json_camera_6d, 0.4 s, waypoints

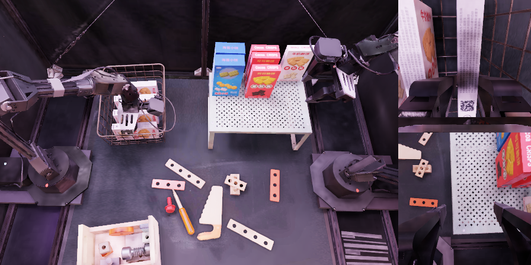R 283 -114 757, -58 34 74, 1 -90 43, 56. L -235 -15 1002, -2 54 84, 8 84 -54, 20. Camera 957, 1 -44 -90
{"right": {"position": [0.283, -0.114, 0.757], "rotation": [-0.817, -0.254, -0.518, 0.010, -0.904, 0.427], "gripper": 0.056}, "left": {"position": [-0.235, -0.015, 1.002], "rotation": [0.997, -0.056, 0.054, 0.076, 0.840, -0.538], "gripper": 0.020}}

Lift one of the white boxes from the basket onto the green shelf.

{"right": {"position": [0.301, -0.094, 0.751], "rotation": [-0.755, -0.299, -0.583, 0.014, -0.897, 0.442], "gripper": 0.057}, "left": {"position": [-0.235, -0.015, 1.001], "rotation": [0.997, -0.056, 0.055, 0.077, 0.839, -0.538], "gripper": 0.000}}
